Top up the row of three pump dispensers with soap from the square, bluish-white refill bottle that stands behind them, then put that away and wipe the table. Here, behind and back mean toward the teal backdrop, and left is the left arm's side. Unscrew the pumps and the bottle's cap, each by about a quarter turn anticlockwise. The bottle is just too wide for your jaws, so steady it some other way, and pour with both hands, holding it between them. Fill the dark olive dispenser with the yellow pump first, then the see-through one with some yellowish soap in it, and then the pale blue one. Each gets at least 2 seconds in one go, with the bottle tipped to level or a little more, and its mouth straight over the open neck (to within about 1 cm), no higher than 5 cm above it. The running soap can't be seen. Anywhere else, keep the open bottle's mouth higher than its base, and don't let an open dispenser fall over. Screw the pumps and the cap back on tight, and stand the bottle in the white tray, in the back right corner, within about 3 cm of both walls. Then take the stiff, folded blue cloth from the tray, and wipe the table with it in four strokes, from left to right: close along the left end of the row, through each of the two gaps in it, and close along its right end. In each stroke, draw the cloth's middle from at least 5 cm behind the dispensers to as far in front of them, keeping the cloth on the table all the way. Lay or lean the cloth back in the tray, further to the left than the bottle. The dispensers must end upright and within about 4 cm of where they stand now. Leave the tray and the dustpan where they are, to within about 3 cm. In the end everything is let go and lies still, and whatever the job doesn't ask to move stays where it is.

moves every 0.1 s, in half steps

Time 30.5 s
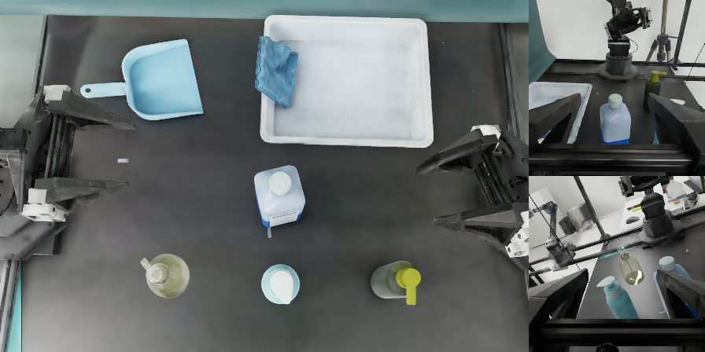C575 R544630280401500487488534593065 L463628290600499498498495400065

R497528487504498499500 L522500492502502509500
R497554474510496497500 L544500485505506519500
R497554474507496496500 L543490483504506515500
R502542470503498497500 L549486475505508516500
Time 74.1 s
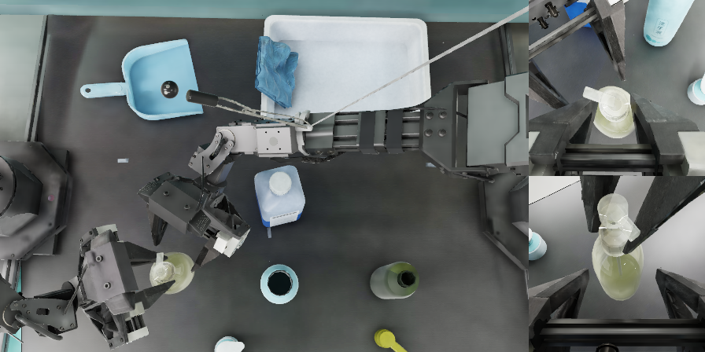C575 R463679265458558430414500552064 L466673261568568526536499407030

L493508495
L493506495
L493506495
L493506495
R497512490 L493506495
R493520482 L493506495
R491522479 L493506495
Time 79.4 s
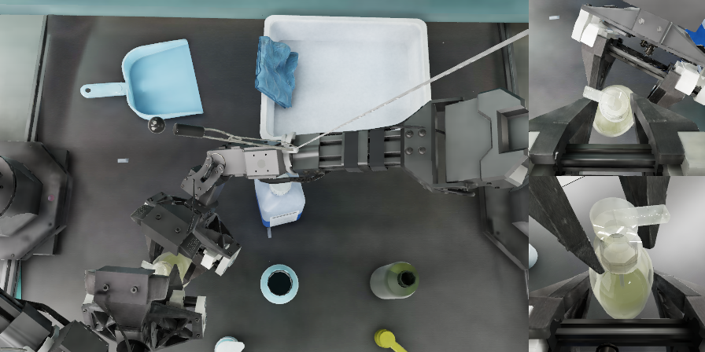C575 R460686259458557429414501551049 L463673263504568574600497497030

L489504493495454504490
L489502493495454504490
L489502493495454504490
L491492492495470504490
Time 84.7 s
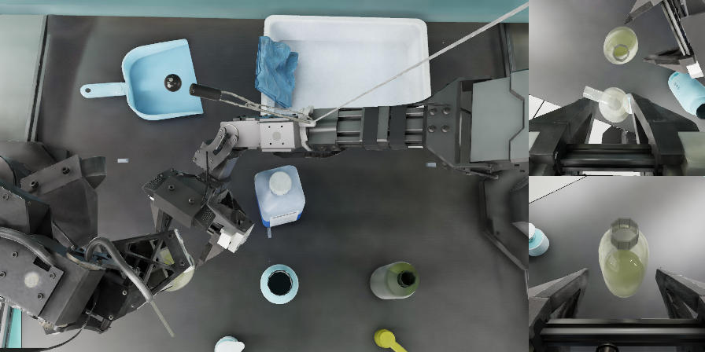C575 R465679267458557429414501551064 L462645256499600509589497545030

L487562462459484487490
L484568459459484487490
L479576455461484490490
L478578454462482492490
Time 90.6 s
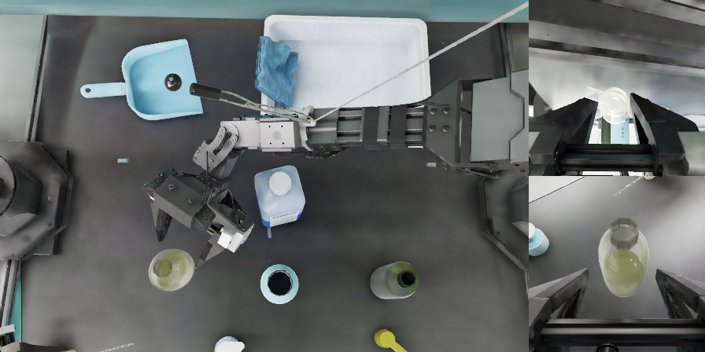C575 R465679267458557429414501551064 L423698228567570523467500594032

L498500501501500502520
L500500500500500500514
hold
hold
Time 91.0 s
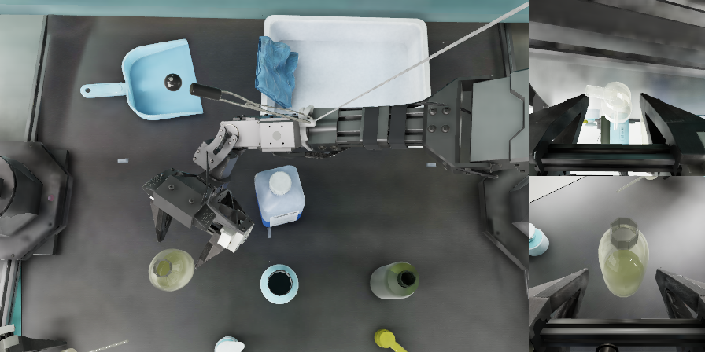C575 R465679267458557429414501551064 L423698228567570524467500594048

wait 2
R500496503501510492500 L481478495503502500500
R502496506500520482500 L461456490506502501500
R503492503502518483500 L459452484
R507484499502520480500 L470446488510510502500
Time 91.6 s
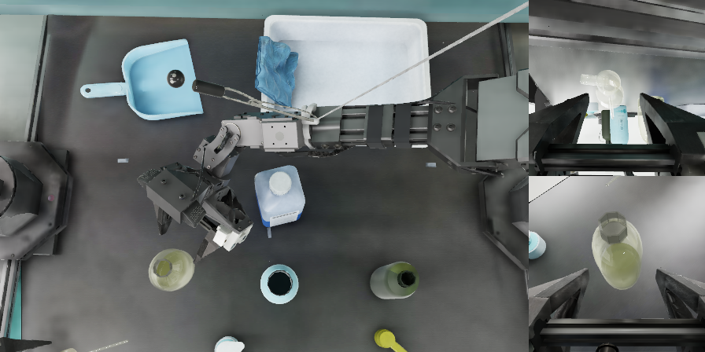C575 R465679270457562434421509560064 L418693228568568527469494595048

R509478498503524475500 L480440498521518506500
R512470498504526473500 L492440506529522507500
R515466496504524473500 L498444510529522507500
R516458500507524474495 L504450515529520507500
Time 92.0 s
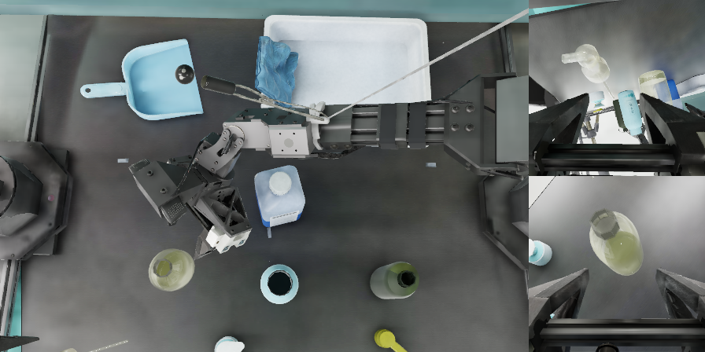C575 R468676272458570443437522574063 L417685231569565531482473595048

R515452503508524475495 L507454515529520510500
R518450506511524476500 L512458521532520510500
R518448509512526477500 L516460523532520510500
R522448511512526477500 L521462529532518510500
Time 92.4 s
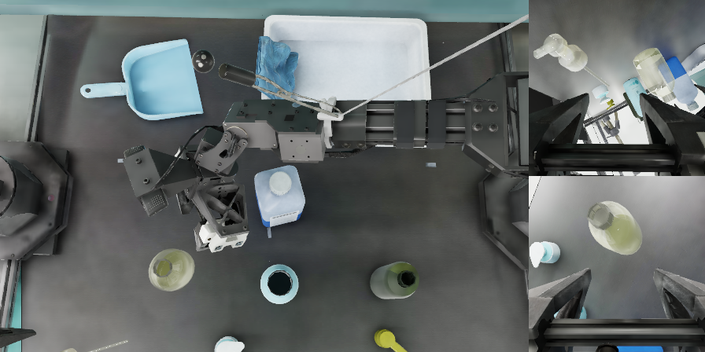C575 R472670275463580454456529585060 L419678234570562535498452588048

R521450514512528480500 L525462531533518512500
R524452517513528481500 L528464531534518511500
R525452518513528481500 L531466532534518511500
R526454520513530481495 L533466535534518511500
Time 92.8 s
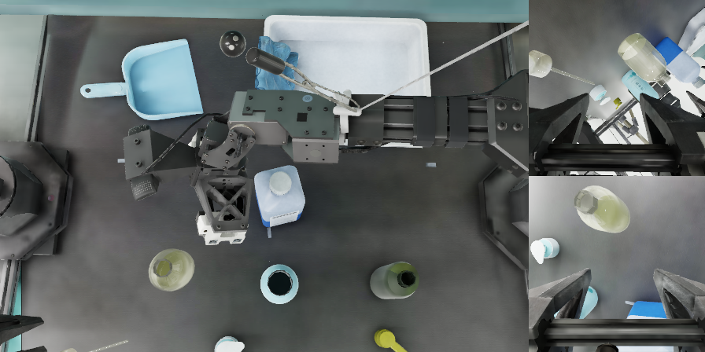C575 R478664280468588466479528594059 L424673240570559540513434574048

R528456518513530481495 L538468536534516511500
R527458517512530483500 L542470538534516511505
R530460517512532483500 L546472540534516511505
R531464516511532486500 L551474541536518512500
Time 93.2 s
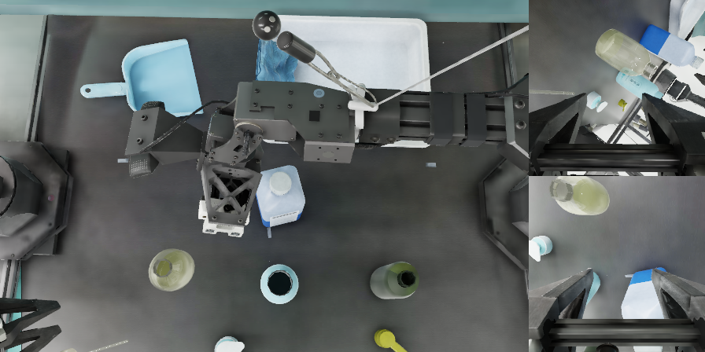C575 R484659285474594478503524597056 L431668246571554545526420555053

R532462517511534486500 L557474544536518509500
R534468513511534486500 L561476546536516509500
R534470513510534484500 L565478548536516509500
R536472509510532484500 L567480551538516508500
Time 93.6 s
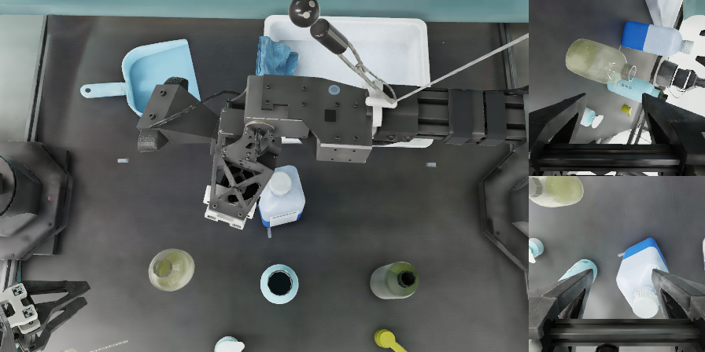C575 R492654289482598488528517594056 L441665254573548549537412531053

R536474509509532485500 L569480552536516506500
R523480502508520491500 L548486536524510504500
R524482501506520492495 L548486536524510501500
R531484500507526489495 L554486541531514503500
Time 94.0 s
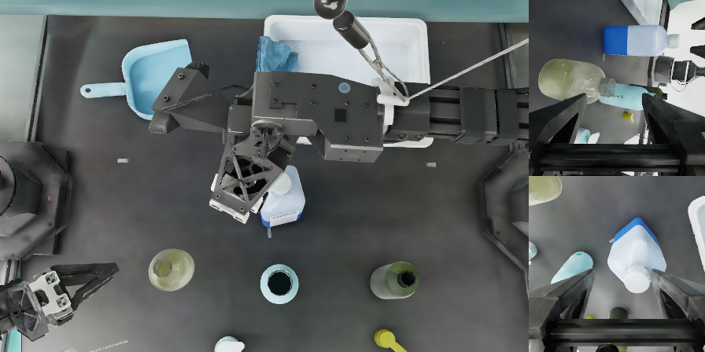C575 R498651291488599493545511589052 L450663261576541551541410511053

R524486498505522491500 L546488537525510503500
R532494497505522488500 L549488538525510503505
R539500497505528483500 L555488543534516503505
R529500494504520486500 L543490534525510503500
